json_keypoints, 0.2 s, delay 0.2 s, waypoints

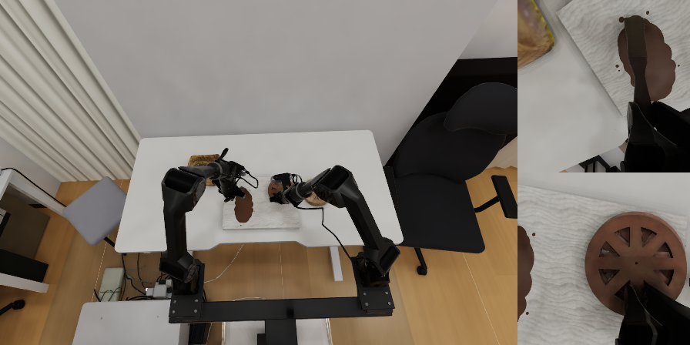R 338 -52 52, 40 9 -91, 17 -98 -3, 15. L 316 175 127, -1 2 -100, -53 -85 -1, 20. Camera -189 45 1166, 51 1 -86, -3 -100 -3
{"right": {"points": [290.0, -63.4, 161.0, 335.1, -35.1, 52.1, 341.0, -69.2, 51.2]}, "left": {"points": [317.6, 172.4, 247.2, 305.4, 158.2, 127.0, 326.4, 191.8, 127.4]}}

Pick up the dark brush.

{"right": {"points": [293.1, -63.0, 158.9, 342.4, -44.0, 50.7, 345.8, -63.8, 50.6]}, "left": {"points": [317.5, 172.6, 246.2, 310.5, 166.8, 126.1, 321.0, 183.8, 126.4]}}
